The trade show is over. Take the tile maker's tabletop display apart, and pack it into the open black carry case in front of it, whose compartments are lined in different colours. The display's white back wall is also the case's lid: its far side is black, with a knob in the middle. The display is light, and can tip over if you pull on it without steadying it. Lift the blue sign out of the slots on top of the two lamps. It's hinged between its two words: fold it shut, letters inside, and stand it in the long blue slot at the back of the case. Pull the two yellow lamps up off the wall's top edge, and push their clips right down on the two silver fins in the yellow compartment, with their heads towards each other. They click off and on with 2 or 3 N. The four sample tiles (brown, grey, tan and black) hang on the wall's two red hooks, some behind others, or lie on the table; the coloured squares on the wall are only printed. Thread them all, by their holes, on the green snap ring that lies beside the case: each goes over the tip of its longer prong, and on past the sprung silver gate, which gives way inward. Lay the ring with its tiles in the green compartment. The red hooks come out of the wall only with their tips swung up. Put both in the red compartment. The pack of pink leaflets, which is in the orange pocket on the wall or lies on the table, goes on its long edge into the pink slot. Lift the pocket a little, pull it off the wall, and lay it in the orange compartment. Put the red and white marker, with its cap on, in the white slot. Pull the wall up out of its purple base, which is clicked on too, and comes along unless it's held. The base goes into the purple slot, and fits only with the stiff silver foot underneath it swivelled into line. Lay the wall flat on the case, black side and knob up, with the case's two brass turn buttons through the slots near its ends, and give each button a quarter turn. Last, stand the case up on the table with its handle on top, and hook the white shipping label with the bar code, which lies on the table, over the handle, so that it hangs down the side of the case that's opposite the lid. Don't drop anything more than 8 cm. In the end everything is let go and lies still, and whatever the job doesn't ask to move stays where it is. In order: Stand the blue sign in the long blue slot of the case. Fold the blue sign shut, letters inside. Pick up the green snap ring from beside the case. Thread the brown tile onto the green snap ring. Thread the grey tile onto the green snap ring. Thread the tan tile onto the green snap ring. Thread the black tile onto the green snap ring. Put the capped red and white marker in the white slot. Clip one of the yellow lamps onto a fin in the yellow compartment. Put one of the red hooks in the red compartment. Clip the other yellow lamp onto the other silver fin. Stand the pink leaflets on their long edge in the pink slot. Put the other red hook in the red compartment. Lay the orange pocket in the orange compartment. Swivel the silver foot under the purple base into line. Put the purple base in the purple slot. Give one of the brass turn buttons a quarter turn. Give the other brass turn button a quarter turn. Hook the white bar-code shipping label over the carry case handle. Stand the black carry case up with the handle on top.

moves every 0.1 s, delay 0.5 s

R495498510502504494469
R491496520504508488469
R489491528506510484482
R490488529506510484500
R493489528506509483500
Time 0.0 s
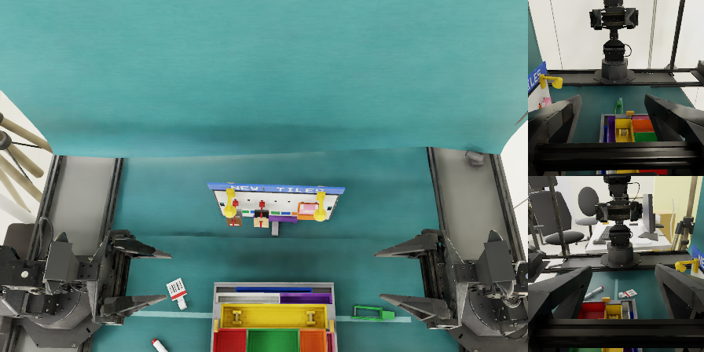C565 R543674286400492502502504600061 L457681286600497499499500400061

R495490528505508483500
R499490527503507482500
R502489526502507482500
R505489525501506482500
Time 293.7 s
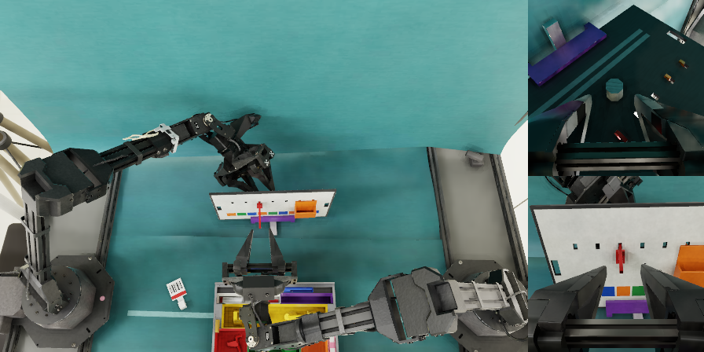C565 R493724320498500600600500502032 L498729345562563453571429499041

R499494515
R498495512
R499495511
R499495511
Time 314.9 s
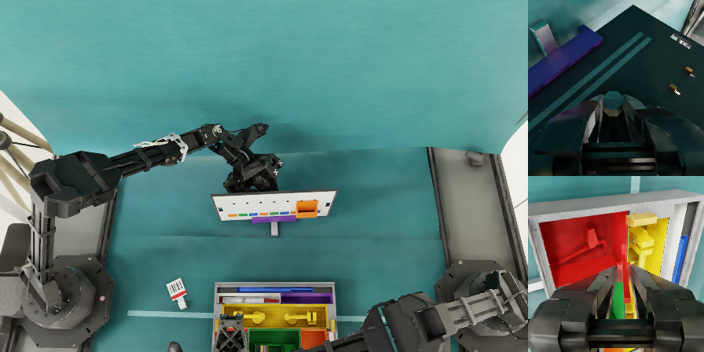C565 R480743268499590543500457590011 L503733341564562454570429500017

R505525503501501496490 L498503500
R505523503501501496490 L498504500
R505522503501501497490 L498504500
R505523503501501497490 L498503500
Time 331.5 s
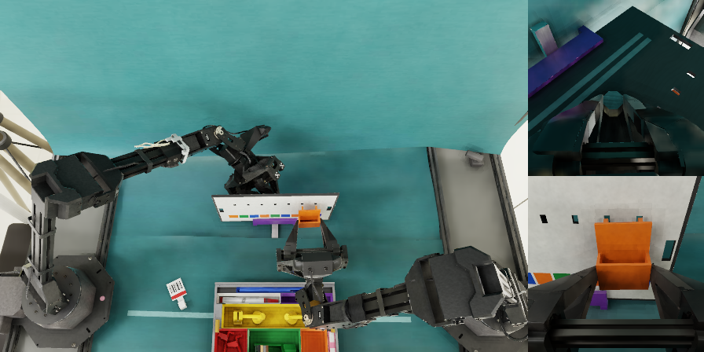C565 R520733329496514599600499504047 L504733340563562453570428499017

R498501498 L495503506
L495504506
L495504506
L495503506
R500501485497500500490 L495504506
R501500470495500500490 L495504506
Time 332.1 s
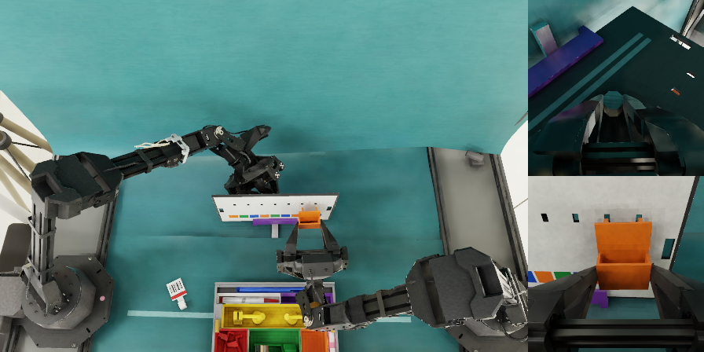C565 R520733328496514599600500505047 L504733340563562453570428499017

R500499467495500500490 L495504506
R499497468489500500490 L495503506
R500496472483501500490 L495503506
R500496472479501501490 L495504506
R500497471478500501490 L495504506
R499497470478500500490 L495503506
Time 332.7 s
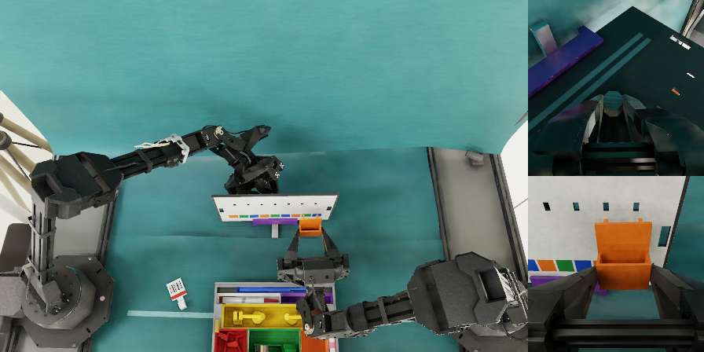C565 R520734320495518598600500505047 L504733340563562453570428499017

R499497470477500500490 L495503506
R499497470477500500490 L495503506
R499497470478500501490 L495504506
R498497470478500501490 L495504506
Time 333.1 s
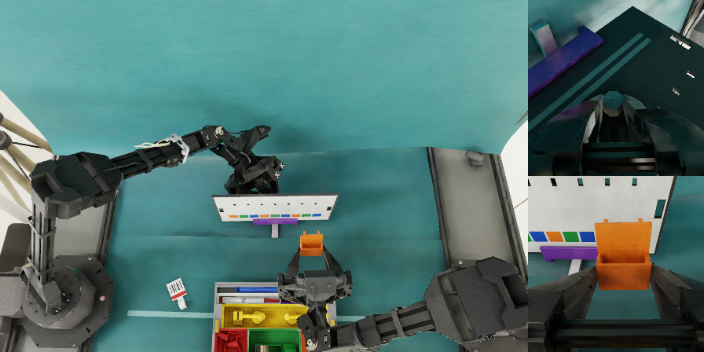C565 R521733311497539592600500503047 L504733340563562453570428499017

R498497469477500501490 L495503506
R498496469477500501490 L495503506
R497497469477500501490 L495503506
R497496470478501501490 L495504506
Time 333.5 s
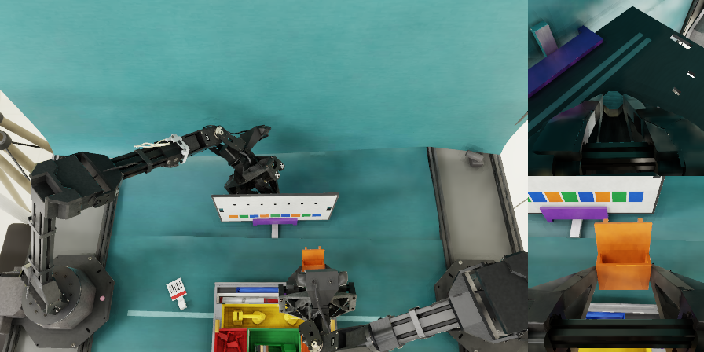C565 R521733301498562578600500502047 L504733340563562453570428499017

R497496471478501501490 L495504506
R497496472477501501490 L495503506
R497495473477501501490 L495503506
R497495473477501502490 L495504506
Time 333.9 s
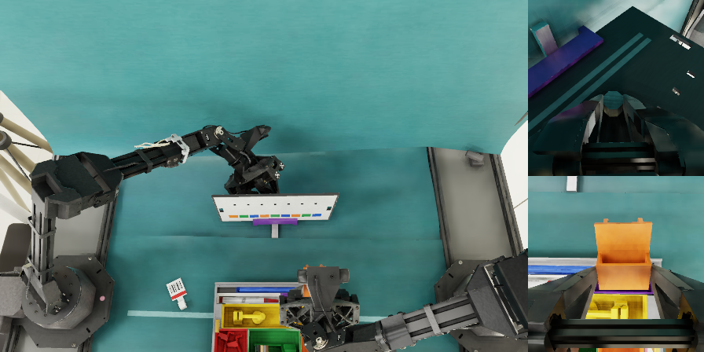C565 R522733290499581559600500501047 L504733340563562453570428499017

R496495473477501502490 L495503506
R496495472477502502490 L495504506
R496494472478502501490 L495503506
R495495472478502502490 L495504506
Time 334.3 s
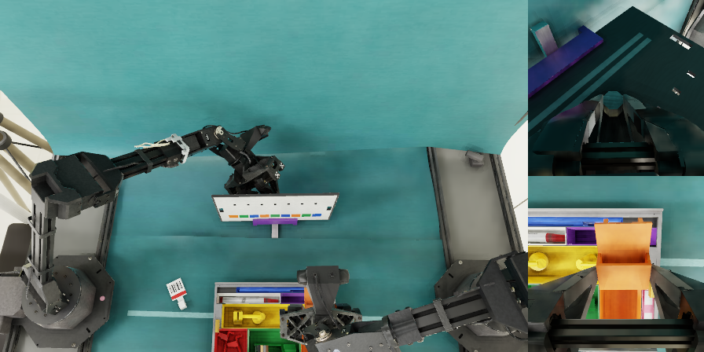C565 R522732279500594535600500501047 L504733340563562453570428499017

R495496475480501502490 L495503506
R495498483484501502490 L495504506
R496504491490501501490 L495504506
R498509497495502501490 L495503506
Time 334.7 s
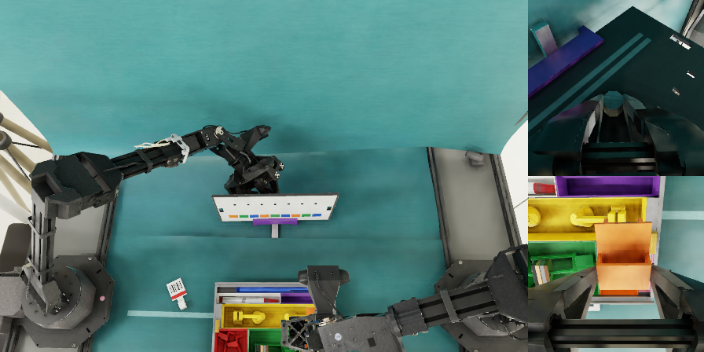C565 R523732268501600509600499499047 L504733340563562453570428499017

R499512500 L495503506
R500514501498500499490 L495503506
R500514501 L495504506
R500515501 L495504506
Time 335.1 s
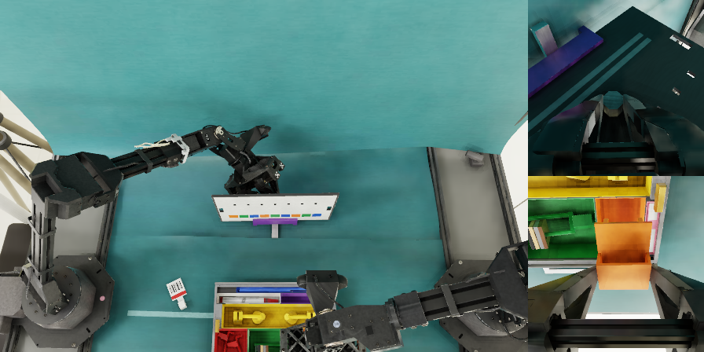C565 R522731260499599490600501499047 L504733340563562453570428499017

R499515502499501499490 L495503505
R500514502 L495503506
R500511502 L495503506
R500509503 L495503506
